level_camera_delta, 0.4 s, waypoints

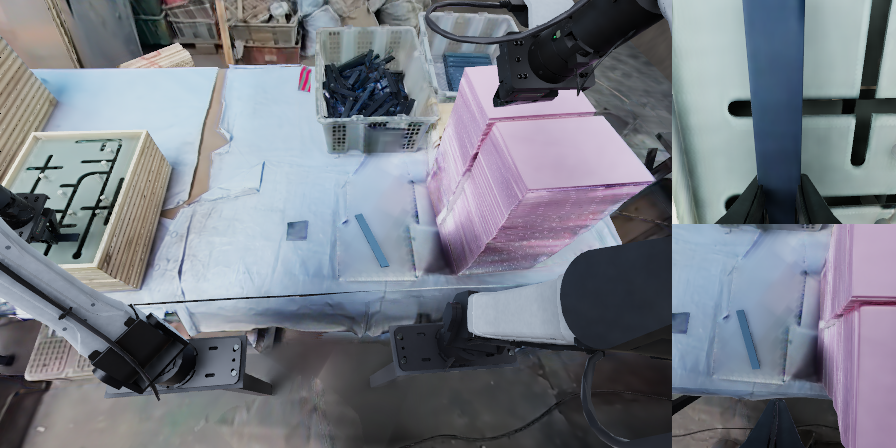R 240 274 370, -8 90 44, 99 3 12, 0. L -575 597 305, -6 100 4, -7 -4 100, 17. Camera 768, 3 86 51, 100 -4 0

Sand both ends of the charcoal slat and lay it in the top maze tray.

R510495497501506497500 L501519490494501498483
